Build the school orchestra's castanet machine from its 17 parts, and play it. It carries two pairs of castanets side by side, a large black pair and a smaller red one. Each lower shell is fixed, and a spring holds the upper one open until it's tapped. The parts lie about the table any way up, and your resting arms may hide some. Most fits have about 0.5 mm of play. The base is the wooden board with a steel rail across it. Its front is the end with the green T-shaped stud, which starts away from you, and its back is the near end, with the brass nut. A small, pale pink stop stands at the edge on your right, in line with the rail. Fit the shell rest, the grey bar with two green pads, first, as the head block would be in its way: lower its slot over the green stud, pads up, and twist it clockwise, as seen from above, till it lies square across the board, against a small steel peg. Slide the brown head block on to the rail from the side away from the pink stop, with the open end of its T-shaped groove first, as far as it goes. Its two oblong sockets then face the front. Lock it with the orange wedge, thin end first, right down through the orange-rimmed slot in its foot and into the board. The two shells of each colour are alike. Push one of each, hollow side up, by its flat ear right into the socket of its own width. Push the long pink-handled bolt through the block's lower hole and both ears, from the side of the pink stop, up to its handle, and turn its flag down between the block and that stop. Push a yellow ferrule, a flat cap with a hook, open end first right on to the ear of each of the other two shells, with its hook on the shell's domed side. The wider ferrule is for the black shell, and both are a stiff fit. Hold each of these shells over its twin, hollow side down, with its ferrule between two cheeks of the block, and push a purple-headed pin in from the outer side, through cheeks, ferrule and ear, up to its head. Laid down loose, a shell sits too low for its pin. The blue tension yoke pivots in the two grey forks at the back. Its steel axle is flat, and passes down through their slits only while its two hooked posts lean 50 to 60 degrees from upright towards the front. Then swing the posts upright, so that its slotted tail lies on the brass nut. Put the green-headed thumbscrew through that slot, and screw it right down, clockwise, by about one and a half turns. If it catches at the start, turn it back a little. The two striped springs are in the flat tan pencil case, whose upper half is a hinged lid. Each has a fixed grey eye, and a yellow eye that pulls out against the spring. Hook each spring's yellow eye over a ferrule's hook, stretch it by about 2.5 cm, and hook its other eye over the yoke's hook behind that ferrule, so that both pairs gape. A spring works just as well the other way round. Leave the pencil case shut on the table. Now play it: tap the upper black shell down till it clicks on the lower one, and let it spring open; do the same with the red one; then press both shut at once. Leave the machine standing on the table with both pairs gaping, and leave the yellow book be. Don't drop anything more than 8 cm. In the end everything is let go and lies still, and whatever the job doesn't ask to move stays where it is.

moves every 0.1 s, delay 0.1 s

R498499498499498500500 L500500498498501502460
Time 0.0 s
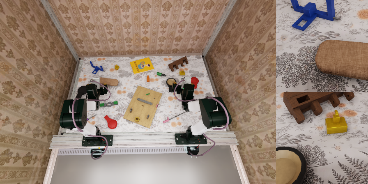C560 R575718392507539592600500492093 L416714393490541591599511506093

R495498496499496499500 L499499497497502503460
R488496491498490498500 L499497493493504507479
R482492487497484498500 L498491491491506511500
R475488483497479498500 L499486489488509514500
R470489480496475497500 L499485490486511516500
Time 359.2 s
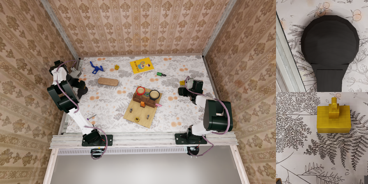C560 R582727385489571569599506510068 L378715391504598517597500475092

R500500500500500500500 L500500500500500500500
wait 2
R503496504502502499500
R505493506504502498500
R505493506504502498500
R507488510507503497500
R512479517512506495500
R515474521514507494500
R515475520514507494500
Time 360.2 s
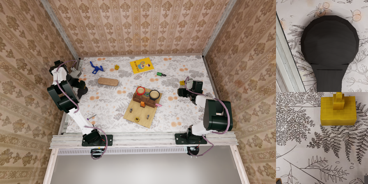C560 R581729383488573567599507510068 L378715391505598517597500475092

R513477518513506495500
R512479516511506496500
R511481514510506496500
R511482513510506496500
R510482513510506497500
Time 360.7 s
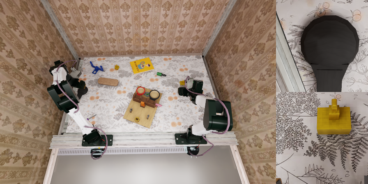C560 R582727385489571570599505510068 L378715391505598517597500475092

R510482513509505497500
R510482512509505497500
R510483512509505497500
R509483512509505497500
R509483512509505497500
R510483512509505497500
R510483512509505497500
R510483512509505497500
R510483512509505497500
R510483512509505497500
R508484511508505497500
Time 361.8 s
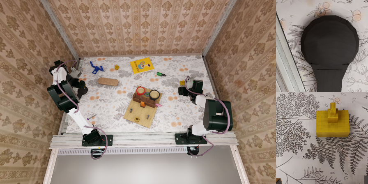C560 R582727386490570571599505509068 L378715391505598517597500475092

R507485510508504497500
R507485510507504497500
R507485509507504498500
R507486509507504498500
R507486509507504498500
R507486509507504498500
R507485509507504498500
R507485509507504498500
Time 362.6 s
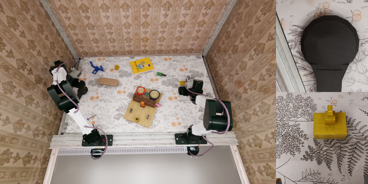C560 R583726386491569572600504508068 L378715391505598517597500475092

R506487508507503498500
R505487508506503498500
R505488507506503499500
R504488506505503499500
R504488506505502499500
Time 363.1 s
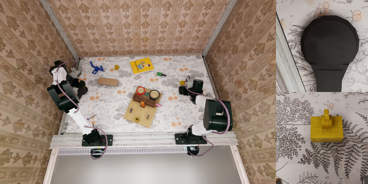C560 R583726387493568573600503507068 L378715391505598517597500476092

R504489506505502499500
R504488506505502499500
R504489506505502498500
R503489506505502498500
R504489506505502499500
R504489506505502499500
R504489506505502499500
R503488506505502499500
R503488506505502499500 L501500500
R503489506505502499500 L502499501500501499500
R504489506505502499500 L502499501
R504489506505502499500 L502499501
R504488506505502499500 L502499501
R503489506505502499500 L502499501
R503489506505502499500 L502499501
R503489506505502499500 L502498501
R504489506505502499500 L502498501
R504489506505502499500 L501497501
R503489506505502499500 L500497502
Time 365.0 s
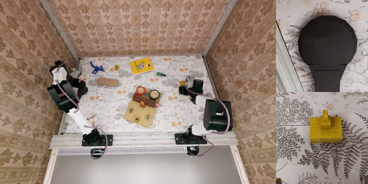C560 R583726387493568573600503506068 L379716391505599516597499475092

R503489506505501499500 L499497502
R503490505505501498500 L499497502
R503490505505501499500 L499497502
R503490505504501499500 L499497502
R503491504504501499500 L499497502
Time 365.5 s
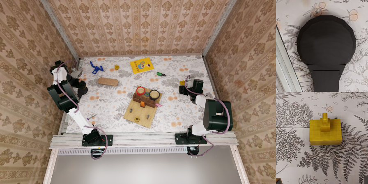C560 R583725387493567574600503506068 L379716391506599516597498475092

R502491504504501499500 L499497502
R502491504504501499500 L499497502
R502491504504501499500 L499496502
R502491504504501499500 L499497502
R502491504504501499500 L499497502
R503492504503501499500 L499497502
R502494503503501499500 L499497502
R502497502 L499497502
R501498501 L499498501
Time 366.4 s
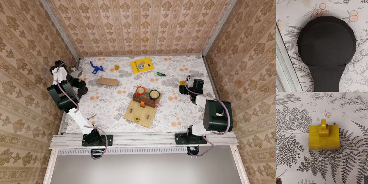C560 R584724388494565575600502506068 L379716391506599516597498475092

L499498501
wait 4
L500503501
L500508501
L501519502500501500500
L502530503500502501500
L503539504
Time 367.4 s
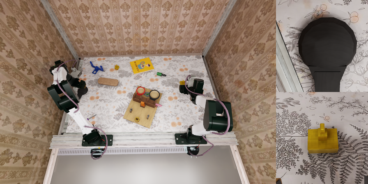C560 R584723389494564576600502506068 L379716391506598516597499475092

L503541504
L500533505
L499527505
L498522505
L499521504
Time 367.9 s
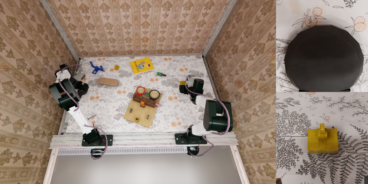C560 R584723389494564576600502506068 L380727393507599515596498473092

L500518501
L500517500
L500517499
L500517499
L501518498
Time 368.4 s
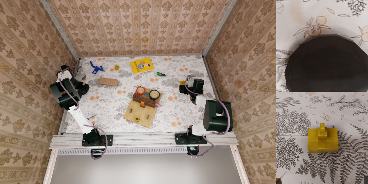C560 R584723389494564576600502506068 L380731394506598517596499473092

L501518498
L501516497
L501515497
L501512497
L501511497
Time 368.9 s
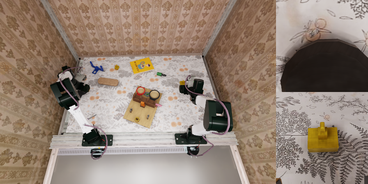C560 R584723388494565576600502506068 L380733395506598517596499473092

L501511496
L501511496
L501511496
L501511495
L501510495
L501510495
L501510495
L501510495
L501510495
L500508497
L499504499
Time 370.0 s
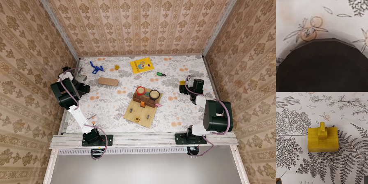C560 R584723388494565576600502506068 L381735394506599516596498472092

L498502501
L499502500
L499502499
L499502499
L499502498
L499502498
L499502498
L499502498
L499502498
L499501499
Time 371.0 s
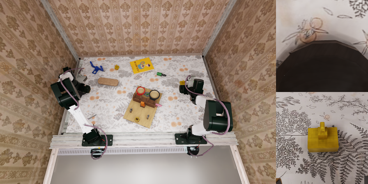C560 R584723388494565576600502506068 L381736394506598516596499472092

hold
hold
L498501499499500501460
L498501499499500501460
L498501499499500500460
L499501499499500500460
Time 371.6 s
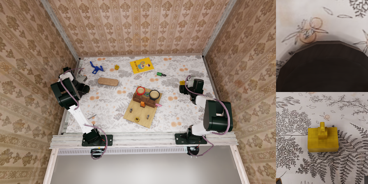C560 R584723388494565576600502506068 L381736394506598517596499472080

L499500500499500500460
hold
hold
L498500500
hold
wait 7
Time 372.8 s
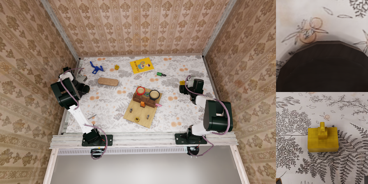C560 R584723388494565576600502506068 L381736394506599516596498472080

hold
R500503503 L498498500
R499506506502500500500 L499496500
R499514514505500500500 L499490500
R499523520506500500500 L499485500
R498528524506500500500 L499480500
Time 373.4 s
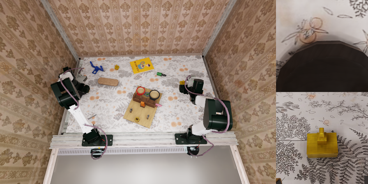C560 R584725390495562578600502505068 L381736394506599515596498472080

R498521526507500500500 L499478500
R499510526508500500500 L500479500
R500505525507500500500 L500480499
R500501525506500500500 L500480499
R499501525505500499500 L499480500502500502490
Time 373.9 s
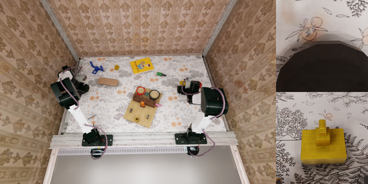C560 R584734396494560580600502506068 L381733394507599514596497472080

R499499520504500499500 L499481501503500502490
R499502517 L498481501503500502490
R500504515 L498481502503500502490
R500505515 L498481502503500502490
R499505514 L498481502504500502490
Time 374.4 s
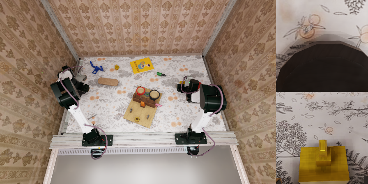C560 R584735400494558581600502506068 L381733394508599513596496472080

R499505515 L498482502503500502490
R499505514 L499482502503500502490
R499505513 L499482502503500502490
R500504510 L498482502503500502490
R500503509 L498482502504500502490
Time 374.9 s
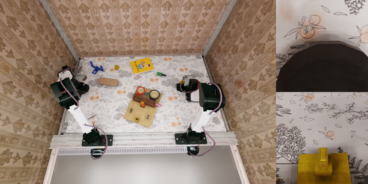C560 R583736402494558582600502506068 L381733394508599513596496472080

R499503509 L498482502504500502490
R499503508 L499482502503500502490
R500503508 L499482502503500502490
R500503508 L498482502504500502490
R499503508 L498482502504500502490
R499503508 L498482502504500502490
R500503508 L499482502504500502490
R500503508 L499482502503500502490
R499503508 L499482502503500502490
R500503508 L499482502504500502490
R500503508 L498482502504500502490
R499503508 L499482502504500502490
R500503508 L499482502504500502490
R500503508 L499482502504500502490
R499503508 L498482502504500502490
R499503508 L499482502504500502490
R500503508 L499483502503500502490
R500503508 L499483502503500502490
R500503508 L499482502503500502490
R499503508 L498482502503500502490
R499503508 L498482502503500502490
R499503507 L498482502504500502490
R499502505 L498482502504500502490
R500502505 L498482503504500503490
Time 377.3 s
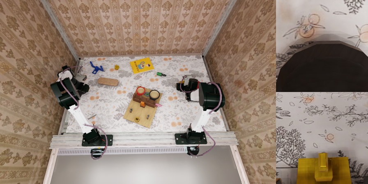C560 R583736403495557582600501506068 L381733394508599513596496472080

R500502505 L499482503504500502490
R500502505 L499483503504500502490
R500502505 L498483502504500502490
R500502505 L498482502504500502490
R499502504 L498482503504500503490
R499501502 L499482503504500503490
L499483503504500502490
L498483502504500502490
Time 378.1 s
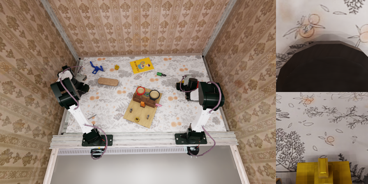C560 R583737404495557582600501506068 L381733394508599513596496472080

L498482502504500503490
L498483502504500503490
L498483502504500502490
R500500501500500500460 L497482502504500502490
R500501500500500500460 L498483502504500502490
R500501500500500500460 L499482503504500502490
R500501499500500500460 L499482503504500503490
R500501499500500500460 L499482503504500502490
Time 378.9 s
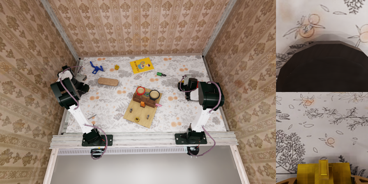C560 R583736405495557582600501506041 L381733394508599513596496472080

R500501499499500500460 L498482502504500502490
L498483502504500503490
L499483502504500502490
L498483503504500502490
L498482502504500503490
L499482503504500503490
L498482503504500502490
L497483502504500502490
L498482502504500503490
L499483503504500503490
L498482503504500502490
L497483502504500502490
L498482502504500503490
L499483503504500502490
R500498499 L506481503504499502490
R500494499 L511478503505499501490
R498488497 L525474503506497500490
R497482496498500501490 L538471502507496499490
R497478496 L540473502507496498490
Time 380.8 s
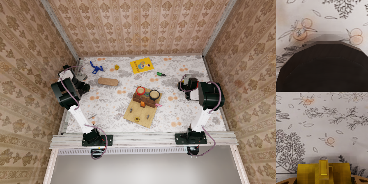C560 R583736404495559581600502506041 L384731394508599514596496473080

R493474494497501500490 L541473504508495497490
R488473490495502500490 L541475505509494495490
R484472486493502500490 L544475504509493494490
R489479488494503500490 L536477505508494494490
R488482483491504499490 L537476506509494494490
